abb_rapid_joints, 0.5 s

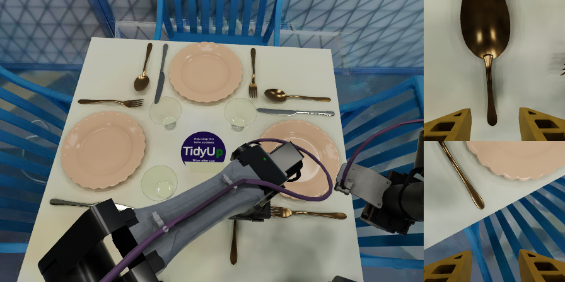R joints -17 65 57 -72 0 -79, 191 -289 161, 16 -6 -98, 87 -46 17, 34. L joints -53 107 76 -63 5 -50, 181 -37 72, -11 0 -99, -5 -100 0, 34. Camera 93 25 698, 38 1 -92, 2 -100 0
T_ROB_R: MoveAbsJ [-16.9,64.8,56.6,-71.9,0.3,-79.4], vmax, fine, tool0;
T_ROB_R: g_MoveTo 33.8;
T_ROB_L: MoveAbsJ [-53.0,107.3,76.1,-62.8,4.9,-49.9], vmax, fine, tool0;
T_ROB_L: g_MoveTo 33.9;

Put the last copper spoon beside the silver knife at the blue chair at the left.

T_ROB_R: g_MoveTo 33.6;
T_ROB_L: MoveAbsJ [-47.4,121.3,79.6,-66.3,16.6,-42.3], vmax, fine, tool0;
T_ROB_L: g_MoveTo 24.6;
